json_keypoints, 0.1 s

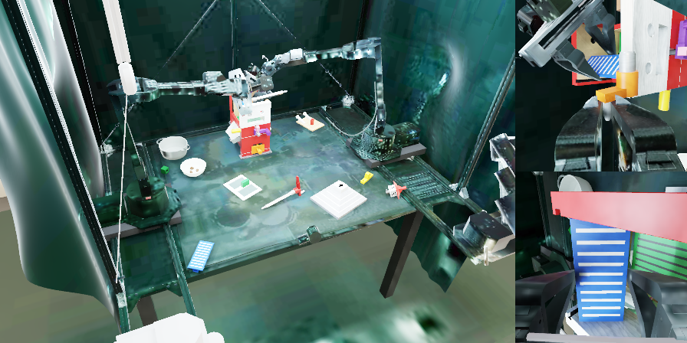R 254 18 221, 4 71 -70, -1 -70 -72, 45. L 154 64 301, 74 -38 -56, -62 -5 -79, 7. Camera -1021 484 936, 73 -30 -62, -38 -93 0
{"right": {"points": [249.6, -68.2, 304.9, 254.2, 40.3, 244.4, 253.6, -5.2, 197.8]}, "left": {"points": [65.0, 109.1, 367.5, 145.6, 63.0, 290.3, 162.0, 64.4, 311.2]}}

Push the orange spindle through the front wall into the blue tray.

{"right": {"points": [249.5, -70.1, 299.9, 253.6, 22.2, 222.6, 253.4, 8.1, 208.4]}, "left": {"points": [64.7, 109.0, 367.4, 147.4, 63.0, 292.8, 159.7, 64.0, 308.5]}}
